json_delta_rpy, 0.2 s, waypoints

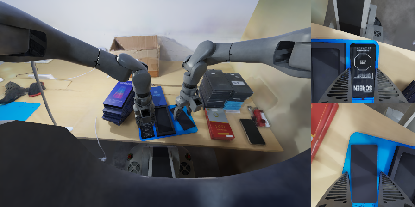R 227 -130 16, 1 1 -100, -42 91 0, 86. L 165 84 17, 0 0 -100, -20 98 0, 68. Base. Head 0 47. Camera -234 26 624, 68 0 -73, 1 -100 0

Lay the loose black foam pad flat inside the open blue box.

{"right": {"position": {"x": 0.6, "y": -0.8, "z": 0.8}, "rotation": {"roll": -0.1, "pitch": -0.1, "yaw": 0.0}, "grip": 0.54}, "left": {"position": {"x": 0.1, "y": -0.2, "z": -0.2}, "rotation": {"roll": 0.0, "pitch": 0.0, "yaw": -0.1}, "grip": 0.53}, "base": {"forward": -0.1, "left": 0.0, "turn_left": 0.0}}
